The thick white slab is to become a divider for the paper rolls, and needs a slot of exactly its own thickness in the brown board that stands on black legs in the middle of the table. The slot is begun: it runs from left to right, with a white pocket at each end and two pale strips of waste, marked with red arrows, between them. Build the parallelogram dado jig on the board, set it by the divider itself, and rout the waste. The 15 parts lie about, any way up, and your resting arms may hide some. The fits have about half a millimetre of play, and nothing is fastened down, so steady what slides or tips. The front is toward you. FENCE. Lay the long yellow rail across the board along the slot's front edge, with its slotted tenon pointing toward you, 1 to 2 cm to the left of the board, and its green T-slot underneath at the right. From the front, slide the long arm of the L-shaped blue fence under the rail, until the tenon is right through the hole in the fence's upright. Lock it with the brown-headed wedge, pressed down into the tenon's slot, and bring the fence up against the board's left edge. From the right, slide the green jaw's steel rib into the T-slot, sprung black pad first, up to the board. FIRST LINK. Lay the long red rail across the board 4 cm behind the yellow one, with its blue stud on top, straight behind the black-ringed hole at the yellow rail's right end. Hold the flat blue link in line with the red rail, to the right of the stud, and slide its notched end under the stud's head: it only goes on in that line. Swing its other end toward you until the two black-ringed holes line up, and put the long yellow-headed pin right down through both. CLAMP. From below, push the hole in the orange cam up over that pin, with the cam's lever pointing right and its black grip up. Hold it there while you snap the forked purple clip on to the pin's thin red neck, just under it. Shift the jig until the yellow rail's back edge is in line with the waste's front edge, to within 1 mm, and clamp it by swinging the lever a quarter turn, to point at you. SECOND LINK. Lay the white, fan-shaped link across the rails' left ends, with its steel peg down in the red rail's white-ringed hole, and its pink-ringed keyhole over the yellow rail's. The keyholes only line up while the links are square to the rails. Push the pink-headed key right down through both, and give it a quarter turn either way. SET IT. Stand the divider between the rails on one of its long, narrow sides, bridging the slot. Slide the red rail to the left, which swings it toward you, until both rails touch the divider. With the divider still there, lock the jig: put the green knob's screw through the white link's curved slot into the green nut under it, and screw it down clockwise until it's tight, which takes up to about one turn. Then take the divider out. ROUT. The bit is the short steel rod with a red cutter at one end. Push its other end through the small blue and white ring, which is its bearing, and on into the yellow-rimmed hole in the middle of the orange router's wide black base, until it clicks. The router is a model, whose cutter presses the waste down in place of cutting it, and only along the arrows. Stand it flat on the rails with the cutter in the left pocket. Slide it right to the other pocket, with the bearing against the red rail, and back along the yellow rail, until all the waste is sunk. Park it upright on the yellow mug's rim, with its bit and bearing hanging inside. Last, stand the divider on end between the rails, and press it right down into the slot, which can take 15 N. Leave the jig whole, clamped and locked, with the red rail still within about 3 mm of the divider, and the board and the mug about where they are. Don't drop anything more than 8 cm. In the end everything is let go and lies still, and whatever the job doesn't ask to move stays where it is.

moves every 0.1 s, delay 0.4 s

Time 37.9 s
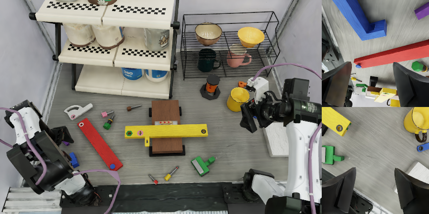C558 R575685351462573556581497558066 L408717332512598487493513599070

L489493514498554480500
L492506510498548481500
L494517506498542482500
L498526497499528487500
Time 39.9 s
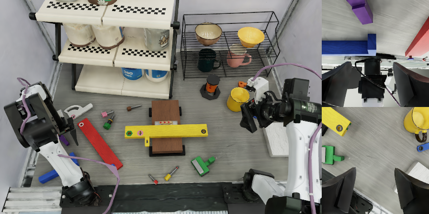C558 R575685351462573556581497558066 L404726338523589462586500551070

hold
L500508499501499500477
L501515498500499500477
L501517496500499500484
L504519492
L505518490
L505516490
L504515491
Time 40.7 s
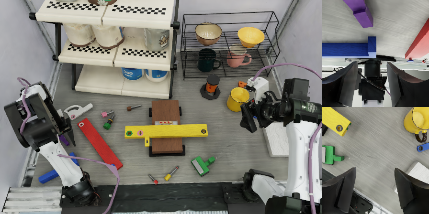C558 R575685351462573556581497558066 L403727339522590463586500551048

L504514491
L504513491
L504513491
L504511491
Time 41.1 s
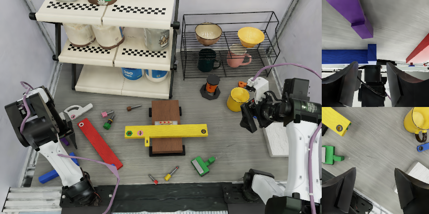C558 R575685351462573556581497558066 L404732338523590463586500551048

L504509492
L504506492
L504505492
L504504492
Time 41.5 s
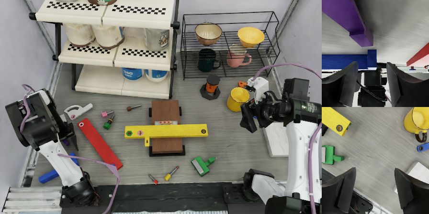C558 R575685351462573556581497558066 L405734337522590463586500551048

L504503492
L503503492
L503502493
L502502496
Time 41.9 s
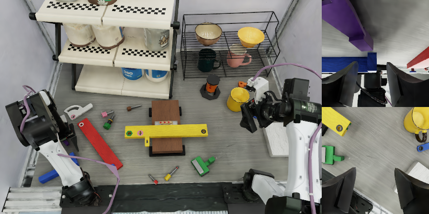C558 R575685351462573556581497558066 L405735337522591464586500551048

L501501498
hold
hold
L500500500500500500460
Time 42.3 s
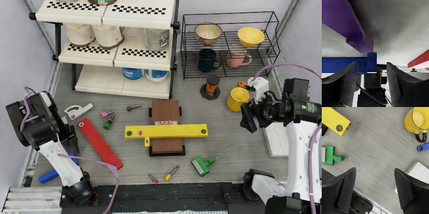C558 R575685351462573556581497558066 L406736336523590462586500551048

L500500500500500500460
L500500500500500500465
L500500500500500500485
L500500500500500500485
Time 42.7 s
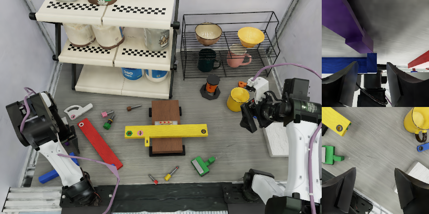C558 R575685351462573556581497558066 L406736335523590462586500551042

L500500500500500500485
hold
hold
hold
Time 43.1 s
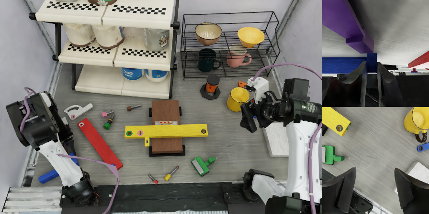C558 R575685351462573556581497558066 L406736335523590462586500551016

hold
R488486507494500501490 L499488502502500502490
R477473515488501502490 L497476504505500503490
R455466525481503501493 L499458505508500504490
R440472532476507500500 L501441506512501505490
R430486524475512498500 L518427509521509501490
R428494518477516495500 L535423510528517496490
R428495508483519493500 L558428505531527488490
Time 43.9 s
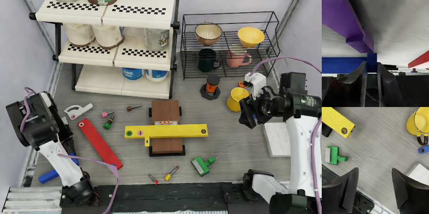C558 R570680354460575552580501561057 L406736335522590463586500551016

R427497505487519492500 L570435501532533483490
R427505498490518491500 L574446493530537479490
R427511493493517490500 L575454486529539477490
R429518487495516490500 L573466478529540476490
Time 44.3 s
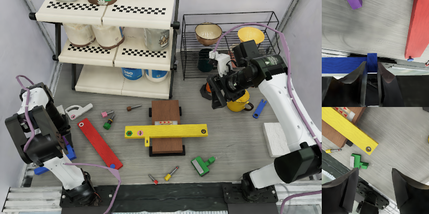C558 R546677363461587531579514559056 L409718339515597481590494543016

R431522483497515490500 L571476472528541475490
R445537484497514488500 L566487469528540475490
R458550486497512486500 L562493471528540475490
R480562492497510485500 L554499476527536476490
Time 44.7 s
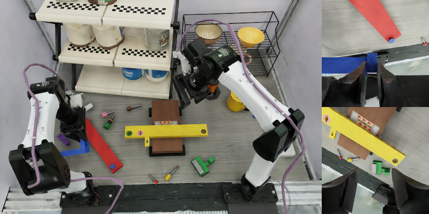C558 R519680362471593523585514551056 L429702338526596504596474502016

R494567499497508486500 L548501483528534477490
R502561502499506490500 L543505487528531477490
R501551505502503495500 L541507488529530477490
R498530507504502499500 L539508488529530476490
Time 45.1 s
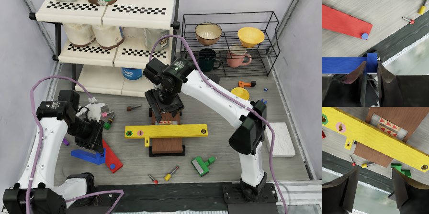C558 R500694355485597517590506544056 L447701326547588510582460460016

R495513509506501501500 L538507488530531475490
R495500509506501501500 L536505490529529476490
R498498507505501500500 L534502491528528476490
R501499504504501499500 L534501493525526477490
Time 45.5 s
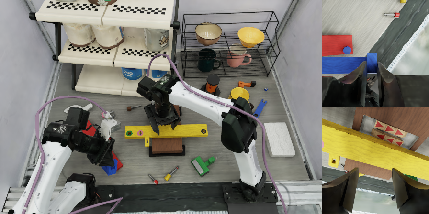C558 R502713353497599511592498539056 L457707317563577510560460431016

R501499504504501498500 L532499496523525477490
R502499503503500498500 L534495508521522479490
R502499501 L536490520519519481490
L538484533517514484490
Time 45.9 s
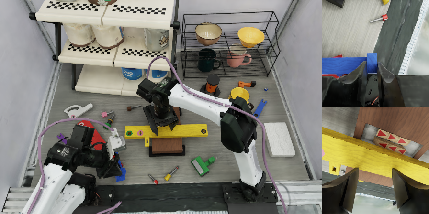C558 R500715354495599514592499539056 L464713311576564507534471411016

R500499498 L538482541514509486490
R499499498 L536480546512506487490
R499499498 L535477548511504488490
L532474547510503489490
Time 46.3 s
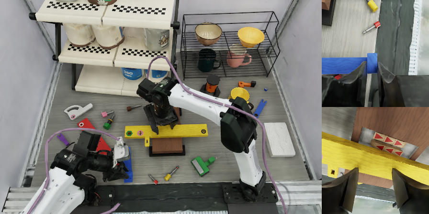C558 R500715355497599516592497538056 L471718311583556500514478404016

L529471545510503489490
L525472539510503490490
L521473533510503490490
L518473525510503490490
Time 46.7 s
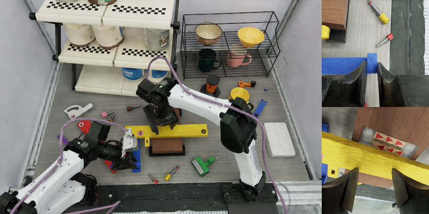C558 R500715355497599517592496539056 L477720321585553497509480403016

L515474519510503490490
L514474514509503490490
L513474513509503491490
L513474512509503491490
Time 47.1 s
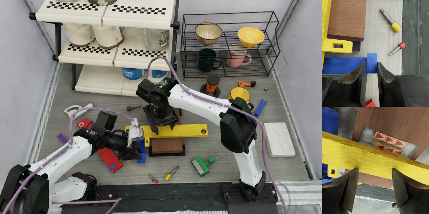C558 R500715355497599517592496539056 L481719329585553497509479403016

L513475512508503491490
L512477511508503491490
L508483507505502493490
L505491502503502496490
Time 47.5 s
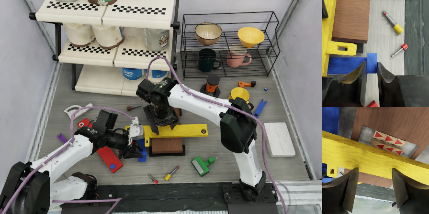C558 R501715355497599516592496539056 L482719331585553497509480402016

L502496500
hold
hold
hold
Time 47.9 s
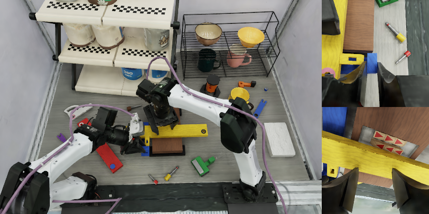C558 R500715355497599517592496539056 L485714334588547499506486401016

hold
R500503500
R500506500
R501509499
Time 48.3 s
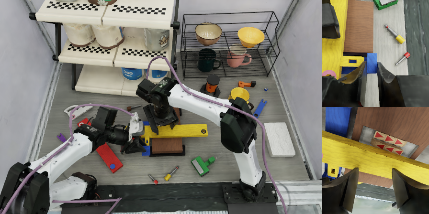C558 R500715355497599517592496539056 L485713334589546498505487401016

R502511499499501499500
R503514498
R504516497497501497500
R505518496497500497500
R505517496497500497500
R505516496497500497500
R505516496497501497500
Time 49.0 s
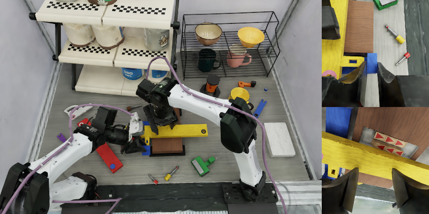C558 R500715355497599517592496539056 L485713334589546498505487401016

R505516496497501497500
R505516496497500497500
R505516496497500497500
R505516496497500497500
R505515496497500497500
R505515496497500497500
R505515496497500497500
R505515497497500497500
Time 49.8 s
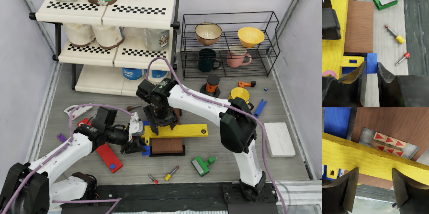C558 R500716355497599517592496539056 L485713334589546498505487401016

R505515497497500496500
R505515497497500496500
R505515496497500496500
R505515497497500496500 L502498502500501498490
R505515497497500496500 L504495504499502496490
R505515497497500496500 L504495503499502496490
R505515496497500496500 L504496502499502496490
R505515496497500496500 L503497500500502496490
R505515497497500496500 L503497500500502496490
R505515497497500496500 L503497500500502496490
R505515497497500496500 L503497500500502496490
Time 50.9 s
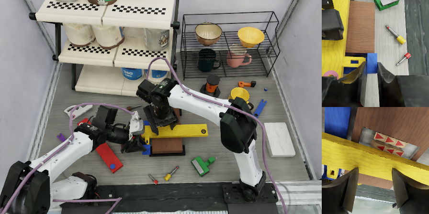C558 R500716355497599516592497538056 L485713334589546498505487401016

R505515496497500496500 L503498500500502497490
R505515497497500496500 L502499499
R505515497497500496500
R505515497497500496500
R505515497497500496500
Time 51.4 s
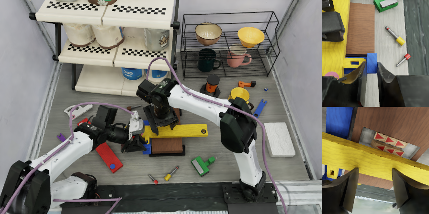C558 R500716355497599516592497538056 L486712335590544498504487401016

R505515497497500496500
R505515497497500496500
R505515497497500496500 L499502500
R505515497497500496500 L499502500
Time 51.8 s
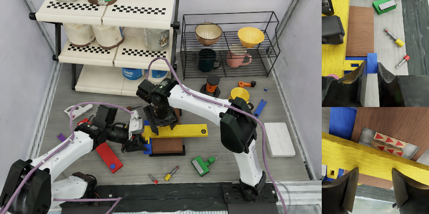C558 R500716355497599516592497538056 L486711335590543497503486401016

R505515497497500496500
R505515497497500496500
R505515497497500496500 L499502500499500503490
R505515497497500496500 L499503501498500505490
R505515497497500496500 L499503501498500505490
R505515497497500496500 L499501501499500505490
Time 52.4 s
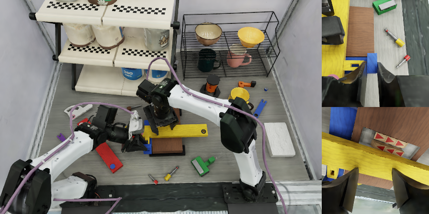C558 R500716355497599516592497538056 L486711335590543497502487401016

R505515497497500496500 L499500501500500504490
R505515497497500496500 L499500501500499503490
R505515497497500496500 L499500502500499503490
R505515497497500496500 L499500501500499503490
R505515497497500496500
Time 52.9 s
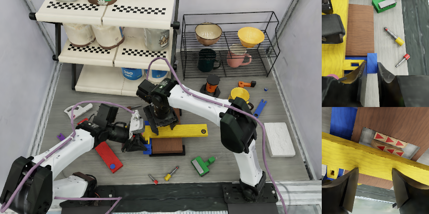C558 R500716355497599516592497538056 L486712335590544495502485401016

R505515497497500496500
R505515497497500496500
R505515497497500496500
R505515497497500496500
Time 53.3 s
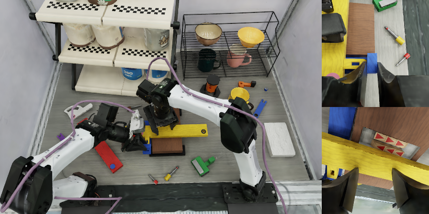C558 R500716355497599516592497538056 L486712335589546496503485401016

R505515497497500496500
R505515497497500496500
R505515497497500496500
R505515497497500496500 L501498500501500497490
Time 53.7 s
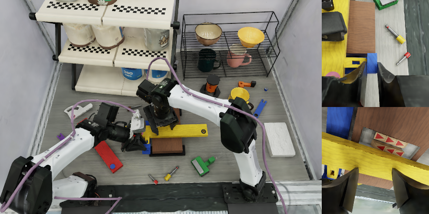C558 R500716355497599516592497538056 L486712335588547496504485401016

R505515497497500496500 L502498500502500494490
R505515497497500496500 L502498501501500494490
R505515497497500496500 L501499502501500495490
R505515497497500496500 L501501499499501496490
R505515497497500496500 L501502499499501496490
R505515497497500496500 L501503500499501496490
R505515497497500496500 L500503500499501496490
